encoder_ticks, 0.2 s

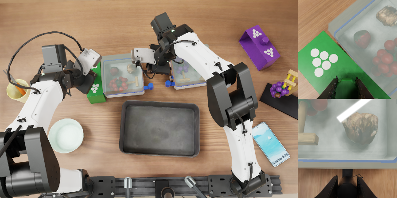R joints 27 135 107 -52 -24 -65, 410 33 53, -3 44 -90, 100 7 -1, 18. L joints 5 93 54 -24 22 39, 372 231 104, 47 -32 -82, -60 -80 -2, 22. Camera 28 34 902, 30 0 -95, -2 -100 -1
2353,3579,3269,1457,1778,1311,18,2110,3101,2661,1779,2294,2486,22

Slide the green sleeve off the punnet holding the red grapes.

2366,3586,3269,1470,1751,1321,4,2203,3120,2707,1737,2376,2604,11
